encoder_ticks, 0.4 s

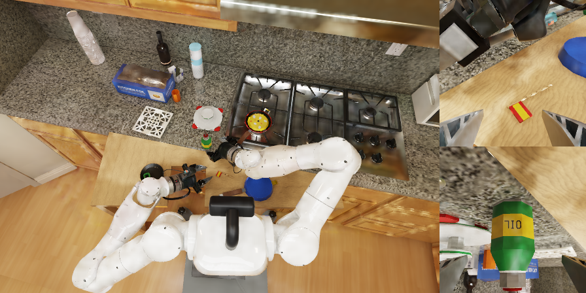R joints -147 61 132 -125 -63 11 25, 452 80 72, 58 59 -56, -71 70 -1, 84. L joints 144 -35 -124 -140 -42 23 -35, 310 102 50, 47 -75 -46, -85 -53 1, 51. Camera -111 20 1102, 47 3 -88, 3 -100 -1
374,2744,3548,629,1333,2168,2337,84,3689,1653,635,454,1566,2306,1646,51

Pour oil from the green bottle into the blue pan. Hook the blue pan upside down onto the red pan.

374,2745,3548,630,1334,2167,2337,84,3744,1632,665,426,1620,2231,1613,50
